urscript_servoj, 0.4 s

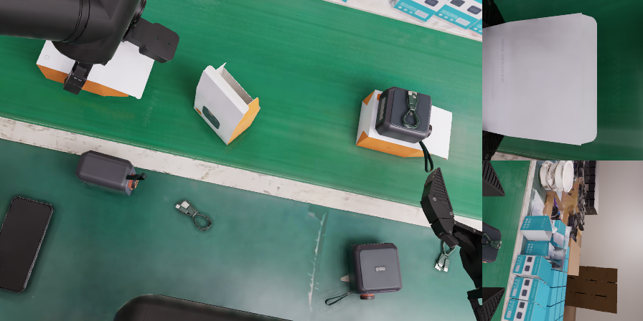R joints 32 -9 -55 -160 -37 53 33, 376 -354 255, 94 23 -26, 25 -97 3, 108. L joints 57 159 31 -99 50 48 -45, 472 274 53, 3 37 -93, -100 9 0, 98. Camera 159 35 845, 23 -10 -97, 19 -97 15
servoj([0.5580, -0.1553, -0.9565, -2.7883, -0.6503, 0.9244, 0.5693]) # right
rq_move(0) # right
servoj([0.9995, 2.7816, 0.5473, -1.7277, 0.8764, 0.8339, -0.7845]) # left
rq_move(23) # left

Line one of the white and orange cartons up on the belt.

servoj([1.0944, 2.7729, 0.6038, -1.6746, 0.8851, 0.9120, -0.7677]) # left
rq_move(33) # left
